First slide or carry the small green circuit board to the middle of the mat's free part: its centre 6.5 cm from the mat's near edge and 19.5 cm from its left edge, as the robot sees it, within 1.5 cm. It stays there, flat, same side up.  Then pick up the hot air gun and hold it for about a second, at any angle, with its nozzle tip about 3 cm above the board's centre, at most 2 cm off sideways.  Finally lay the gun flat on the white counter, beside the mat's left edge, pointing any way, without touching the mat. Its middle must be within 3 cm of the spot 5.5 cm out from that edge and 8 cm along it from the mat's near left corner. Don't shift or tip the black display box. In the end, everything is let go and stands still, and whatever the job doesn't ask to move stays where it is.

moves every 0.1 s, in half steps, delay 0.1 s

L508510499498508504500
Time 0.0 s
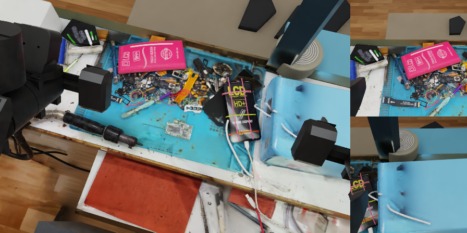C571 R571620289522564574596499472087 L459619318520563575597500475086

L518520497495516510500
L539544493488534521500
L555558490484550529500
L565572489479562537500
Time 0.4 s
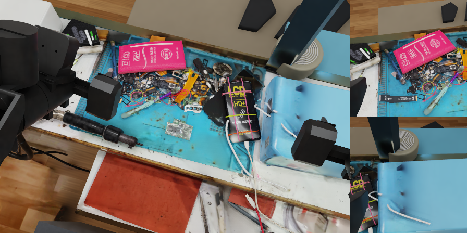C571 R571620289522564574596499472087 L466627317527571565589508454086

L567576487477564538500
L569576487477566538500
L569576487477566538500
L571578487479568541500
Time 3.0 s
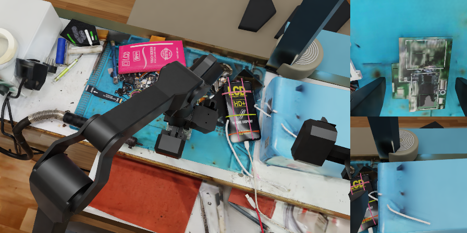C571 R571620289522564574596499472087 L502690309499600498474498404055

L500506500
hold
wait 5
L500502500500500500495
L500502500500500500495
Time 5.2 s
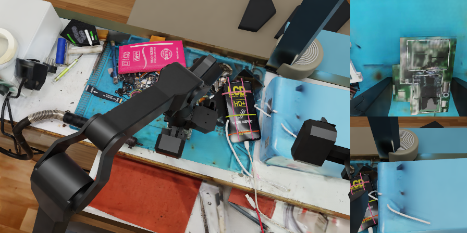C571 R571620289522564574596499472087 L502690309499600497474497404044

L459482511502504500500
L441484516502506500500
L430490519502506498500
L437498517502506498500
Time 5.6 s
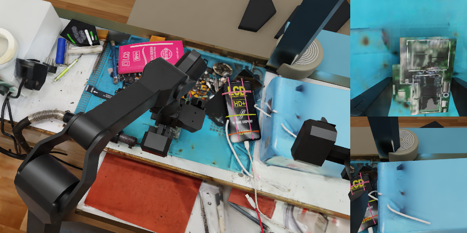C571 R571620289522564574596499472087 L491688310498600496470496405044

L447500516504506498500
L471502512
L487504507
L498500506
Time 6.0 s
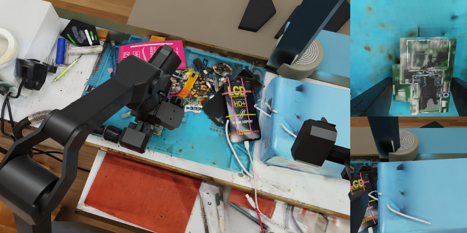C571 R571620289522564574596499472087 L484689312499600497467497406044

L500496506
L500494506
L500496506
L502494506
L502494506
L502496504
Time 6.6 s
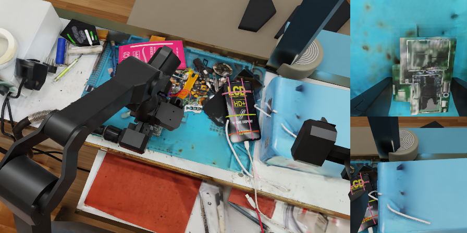C571 R571620289522564574596499472087 L484689312499600497467497406044

L500498504
hold
hold
hold
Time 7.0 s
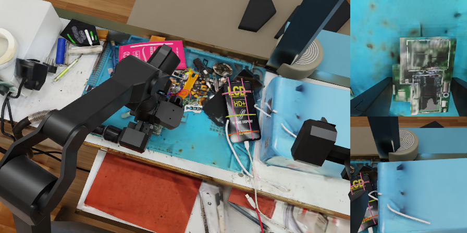C571 R571620289522564574596499472087 L484689312500600498467498406044

hold
L502500500500500500514
L500500502500500500512
L500500500500500500507
hold
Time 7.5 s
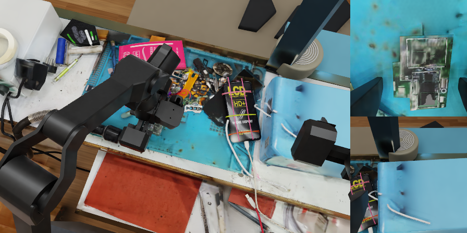C571 R571620289522564574596499472087 L484688313500600498467498406052

hold
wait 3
L498492498
L500482500
L494454502
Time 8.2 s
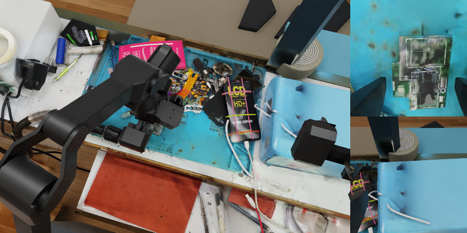C571 R571620289522564574596499472087 L484687313500600498467498406054

L484432501498500498500
L448432498495500488500
L414446498494500479500
L392468496492500473500
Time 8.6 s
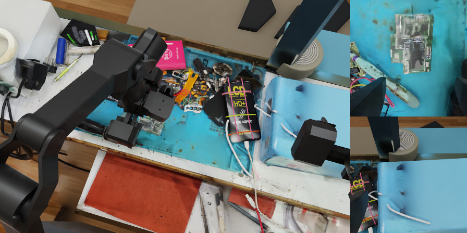C571 R571620289522564574596499472087 L474675313507600495468497405054

L384484493490500471500
L380494493488500467500
L380494495488500467500
L414498496492502475500
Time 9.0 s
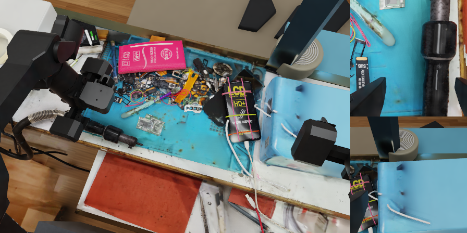C571 R571620289522564574596499472087 L450672312529595488468498405054

L446498498495502484500
L478498500499500492500
L492498503
hold
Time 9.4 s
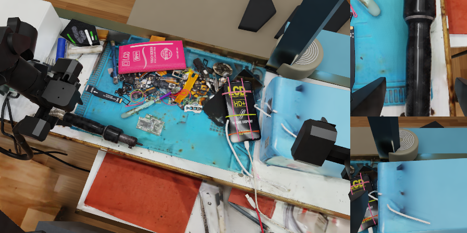C571 R571620289522564574596499472087 L443672311536592486467498406054

hold
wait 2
L500510500
L500518500
L502540498500502500500
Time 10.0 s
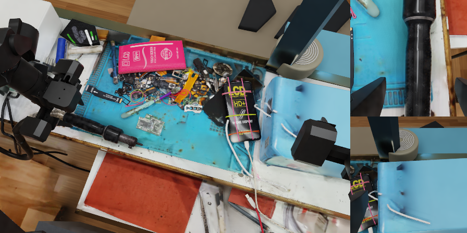C571 R571620289522564574596499472087 L443674311536592486467499406054

L502554498
L500552498
L500544500
L500528502
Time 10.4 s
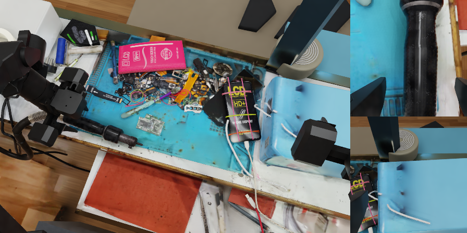C571 R571620289522564574596499472087 L443684311536592486467499406054

L500518500
L500506500
hold
hold
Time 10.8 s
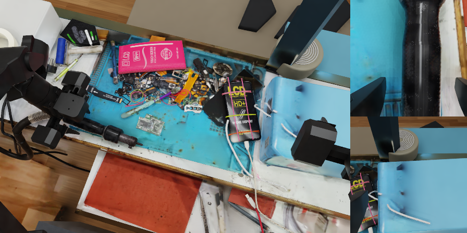C571 R571620289522564574596499472087 L443686311536592486467499406054

hold
L500500500500502500460
L500500502500502500460
L500500502500500500460
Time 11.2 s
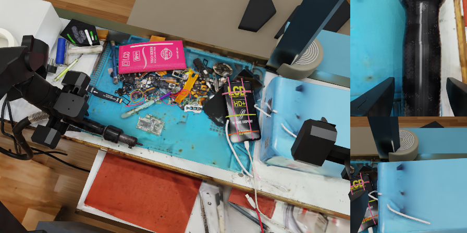C571 R571620289522564574596499472087 L443686311536592486466499406026

L500500500500500500474
L500500500500500500474
L500500500500500500474
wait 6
L500486500500498502490
L500474500500496504490
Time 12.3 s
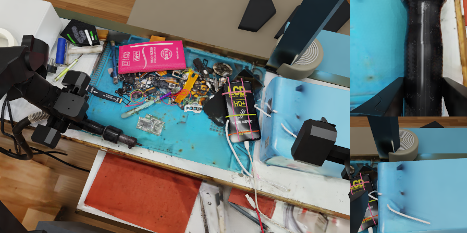C571 R571620289522564574596499472087 L443686311535592486466498406026

L502456500501484514490
L506444502504474520490
L512442503506460533490
L512446503507452539490
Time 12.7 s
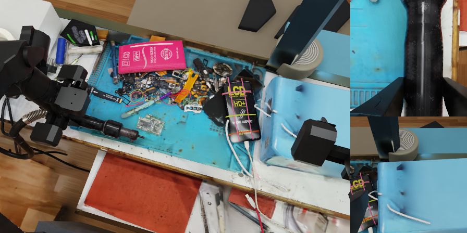C571 R571620289522564574596499472087 L444676311524597492482497402026

L510460503506462533490
L506472502504474520490
L502488502503488508490
L500494502
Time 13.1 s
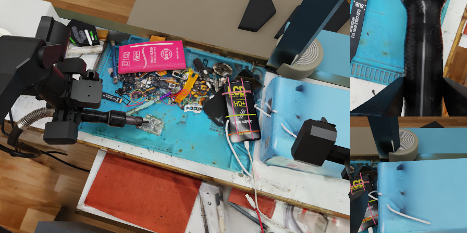C571 R571620289522564574596499472087 L446670311507600498504497400026

hold
hold
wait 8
L494502500502490496490
L488504499505480492490
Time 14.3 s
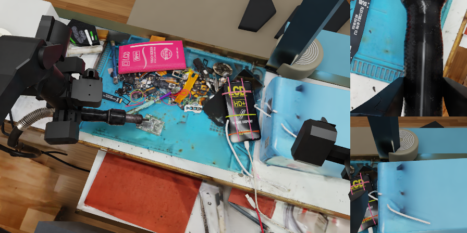C571 R571620289522564574596499472087 L446669311508600499505498400026

L474508500511458487490
L464510503517440481490
L457514507521432482490
L457516509523432486490
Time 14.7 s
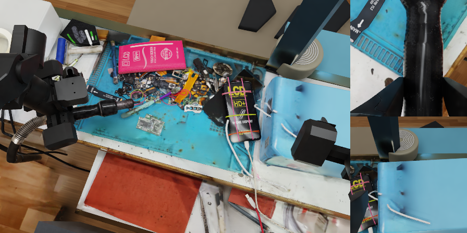C571 R571620289522564574596499472087 L439671312516598514542506409026

L455518513528430496490
L451520516530426504490
L450526518529432508490
L450528518527438510490
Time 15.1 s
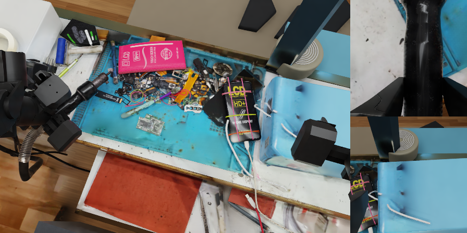C571 R571620289522564574596499472087 L429676315501593538579522443026

L454536519519456509490
L458542521513470509490
L469542516505484508490
L479536508502490506490
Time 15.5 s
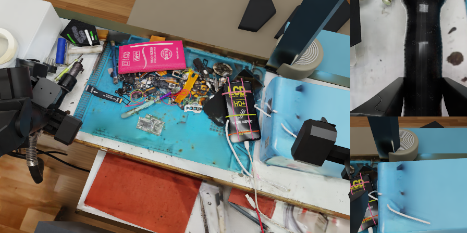C571 R571620289522564574596499472087 L421683318486588545588533465026

L490522505500496504490
L496514502
L500506500
L500504498
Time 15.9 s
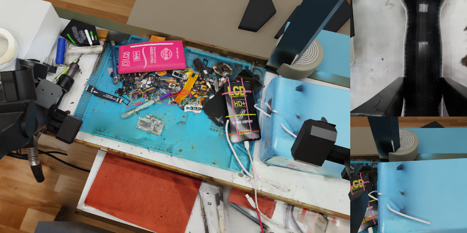C571 R571620289522564574596499472087 L420686319484588545588534466026

hold
L500504498
L500504498
hold
L498502498498498500521
L500500500500500500521
L500500500500500500520
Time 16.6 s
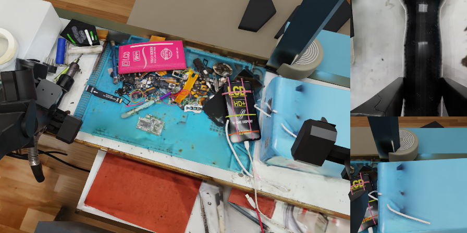C571 R571620289522564574596499472087 L420686318483588545588534466046

hold
hold
hold
hold
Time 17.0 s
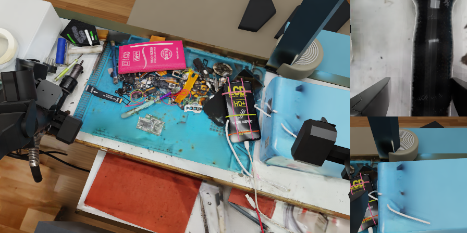C571 R571620289522564574596499472087 L420686318483588545588534466046

hold
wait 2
L502496498
L504490494
L505472484
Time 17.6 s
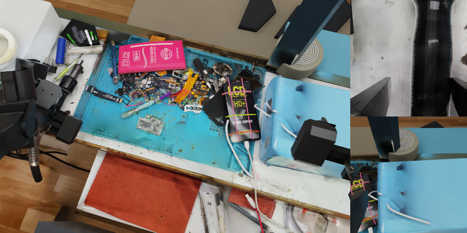C571 R571620289522564574596499472087 L420685318484588545588534466046

L510456477
L526436476501496484500
L540424475500494472500
L556414478501492456500
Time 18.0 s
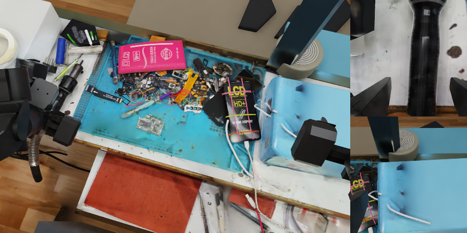C571 R571620289522564574596499472087 L425673314491589545592525469046

L564412481502492450500
L551434488503494460500
L533456492502496474500
L514480495499498488500
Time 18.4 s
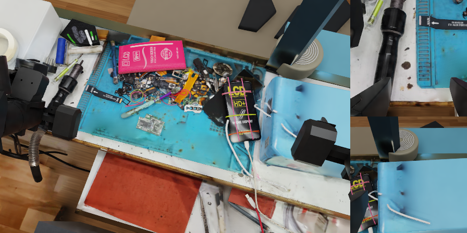C571 R571620289522564574596499472087 L434659312511588547596502473046

L504494498
hold
hold
hold
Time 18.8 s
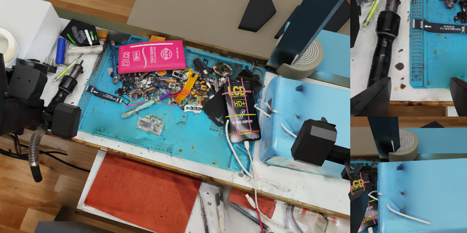C571 R571620289522564574596499472087 L435658311513588546597499474046

hold
hold
hold
hold
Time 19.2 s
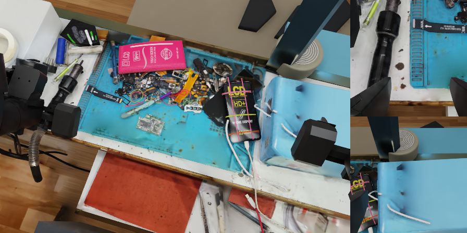C571 R571620289522564574596499472087 L435658311513588546597499474046

hold
hold
hold
hold
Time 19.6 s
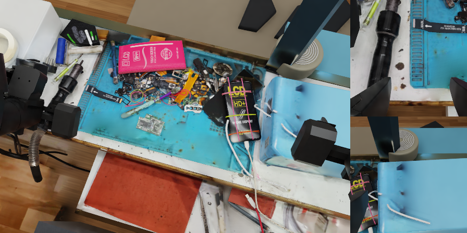C571 R571620289522564574596499472087 L435658311513588546597499474046

hold
hold
hold
hold
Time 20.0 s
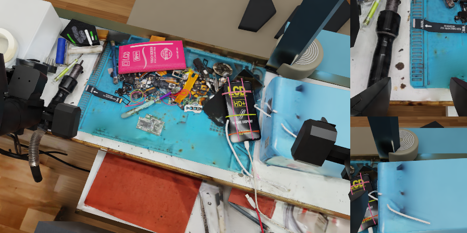C571 R571620289522564574596499472087 L435658311513588546597499474046

done
